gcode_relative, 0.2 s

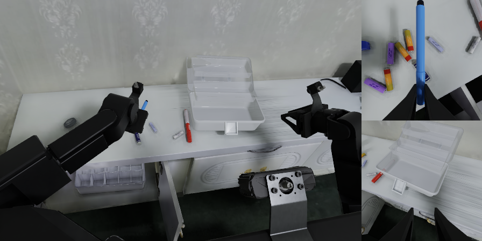R 507 -286 516, 77 28 -57, 34 -94 0, 29. L 602 158 415, 39 -22 -89, -46 -89 2, 10. Base. Camera 81 193 1022, 64 -23 -73, -21 -97 12

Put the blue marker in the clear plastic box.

T1 G91 G1 X0.0 Y0.0 Z0.0 A0.0 B0.0 C0.0 S29.9
T2 G91 G1 X5.5 Y-25.5 Z4.6 A4.0 B-1.6 C-10.7 S0.0
